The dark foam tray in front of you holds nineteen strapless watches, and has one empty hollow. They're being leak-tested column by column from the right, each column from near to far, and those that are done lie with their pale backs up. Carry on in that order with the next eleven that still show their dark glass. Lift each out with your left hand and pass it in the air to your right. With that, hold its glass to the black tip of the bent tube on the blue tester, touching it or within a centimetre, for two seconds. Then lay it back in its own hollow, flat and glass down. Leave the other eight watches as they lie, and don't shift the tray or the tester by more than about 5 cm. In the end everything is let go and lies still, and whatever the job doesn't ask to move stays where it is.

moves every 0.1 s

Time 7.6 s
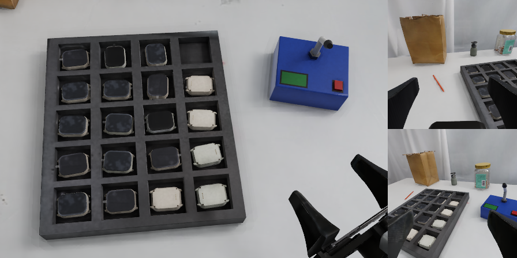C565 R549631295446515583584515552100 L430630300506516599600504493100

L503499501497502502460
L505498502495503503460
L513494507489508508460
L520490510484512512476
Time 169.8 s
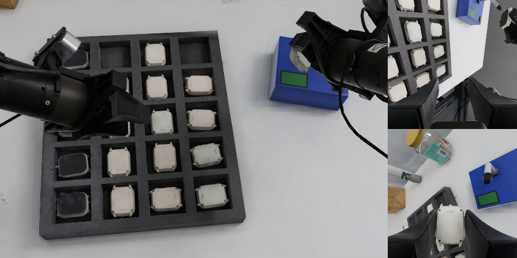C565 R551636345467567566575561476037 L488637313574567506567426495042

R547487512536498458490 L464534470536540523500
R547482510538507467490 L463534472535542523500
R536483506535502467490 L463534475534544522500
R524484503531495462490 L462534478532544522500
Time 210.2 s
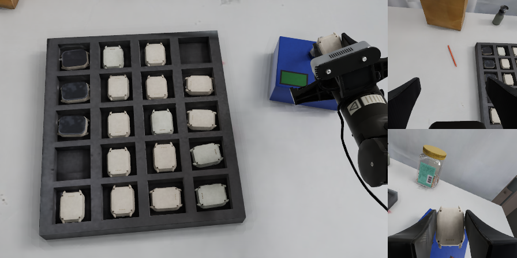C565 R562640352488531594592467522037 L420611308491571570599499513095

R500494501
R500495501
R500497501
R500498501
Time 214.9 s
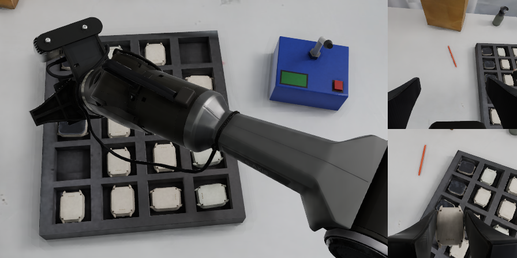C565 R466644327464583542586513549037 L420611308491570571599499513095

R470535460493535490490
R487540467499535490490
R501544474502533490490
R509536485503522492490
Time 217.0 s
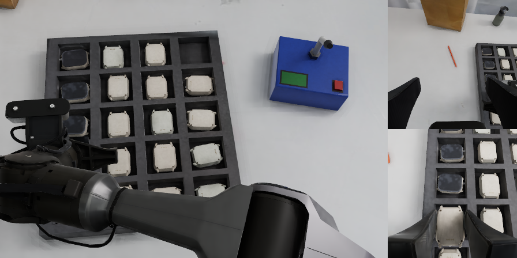C565 R461663314493586551600502509037 L420611308491570571599499513095

R498505498
R497511497501500499490
R497515497
R498521499
R499523499
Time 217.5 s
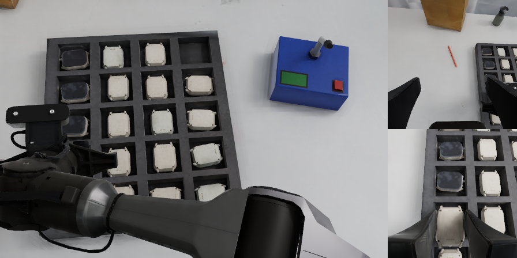C565 R461665314495585552600501508037 L420611308491570571599499513095

R498522500
R497519501
R496517500
R497515500
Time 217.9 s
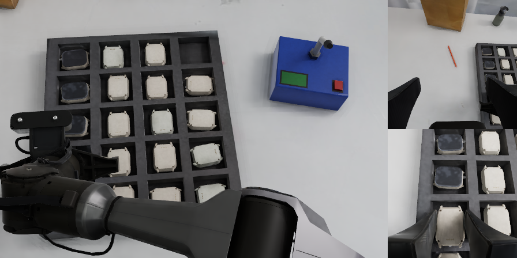C565 R461669314495585552600500508037 L420611308491570571599499513095

R497514500
R497512500
R497510500
R498510500499499500514
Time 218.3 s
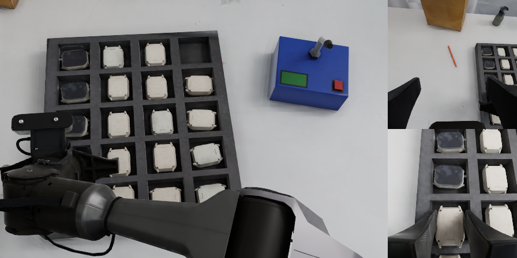C565 R461670314495585552600501508039 L420611308491570571599499513095

R498509500499499500505
R499507500
R499506500
R500504500
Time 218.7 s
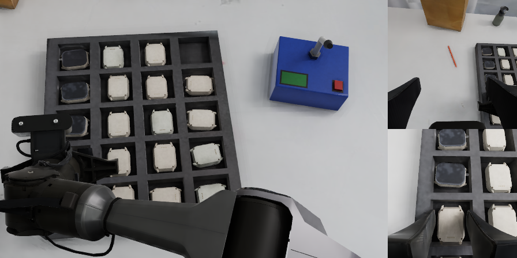C565 R460672314495585552600501509042 L420611308491570571599499513095

R500503500
R500502500
R500502500
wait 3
R500493500
R500484500
R500469500
R499454500
R503439508500497504540
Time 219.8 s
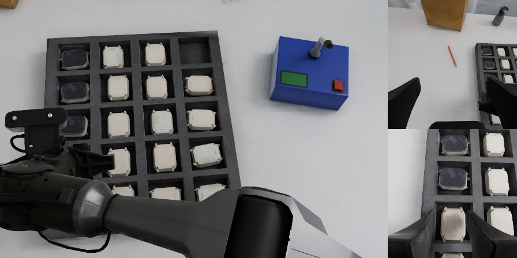C565 R459666314494586551599501511049 L420611308491570571599499513095

R509429515500494507540
R530429526499493506539
R549433534498492504520
R564444533498491502507
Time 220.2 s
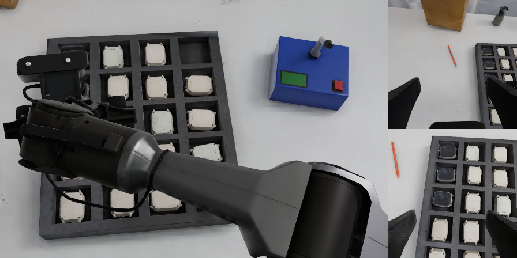C565 R469646323486586548598506518094 L420611308491570571599499513095

R571450529499491502500
R576458520501491503500
R578463514502491503500
R579469505504492503500
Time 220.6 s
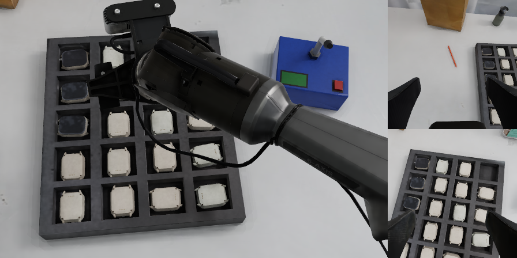C565 R495635331481587546596507526094 L420611308491570571599499513095

R580473500505493503500
R580480491506494503500
R579485486508494503500
R577491479510495502500
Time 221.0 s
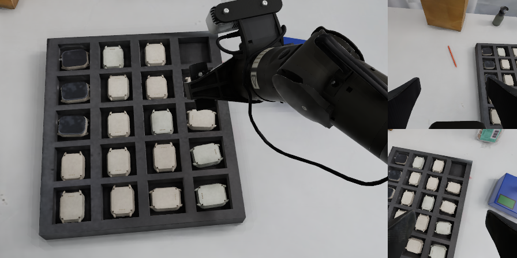C565 R524631329477584549594507532094 L420611308491570571599499513095

R574496474512496501500
R566500471513497500500
R559503470514498500500
R541502477512498500500
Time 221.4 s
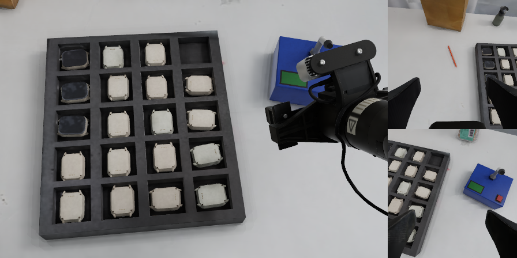C565 R547633320476578558594502535094 L420611308491570571599499513095

R527500484510498500500
R512495492507499501500
R504493497505499501500
R500492499503500501500
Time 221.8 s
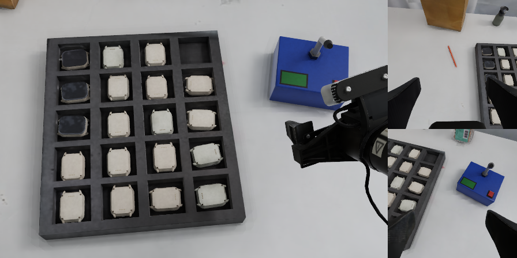C565 R552634317476575562593500536094 L420611308491570571599499513095

R499493500
R499493499
R499493499
R499494500
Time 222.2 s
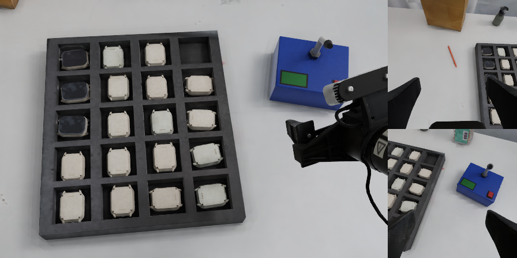C565 R552633317476574563594501535094 L420611308491570571599499513095

R500496500
R500497500
R500498500
hold
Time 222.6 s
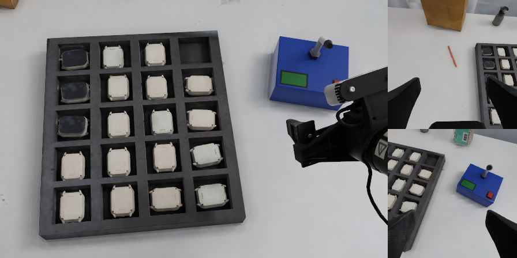C565 R552633317476573563594501535094 L420611308491570571599499513095

hold
hold
hold
hold
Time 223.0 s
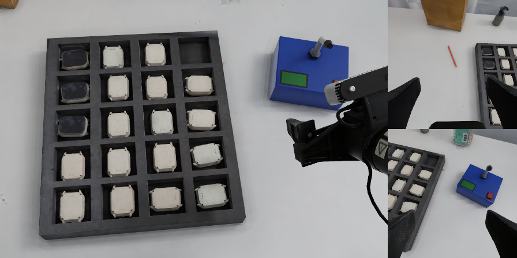C565 R552633317475573564594501535094 L420611308491570571599499513095

hold
hold
hold
hold
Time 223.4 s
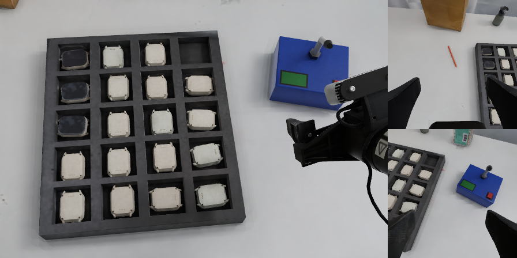C565 R552633317475573564594501535094 L420611308491570571599499513095

hold
hold
hold
hold
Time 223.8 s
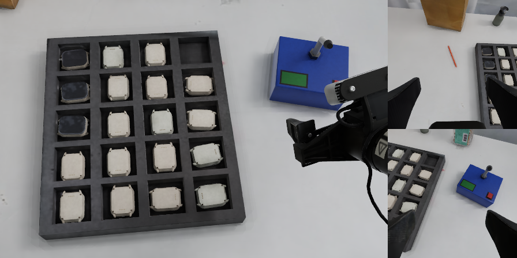C565 R552633317475573564594501535094 L420611308491570571599499513095

done
